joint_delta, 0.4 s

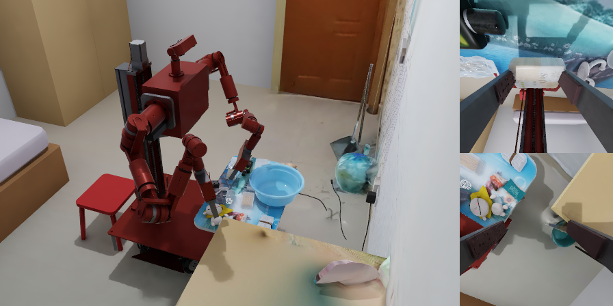R joints 156 -49 -105 -113 78 140 11, 323 -405 235, 23 5 -97, 60 -79 10, 94. L joints -119 -108 150 -78 -43 111 -84, 241 58 42, -42 -7 -90, 17 -99 0, 58. Camera 784 -1473 1279, -28 78 -56, 94 34 0

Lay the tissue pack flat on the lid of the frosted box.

L473521476471467527484485
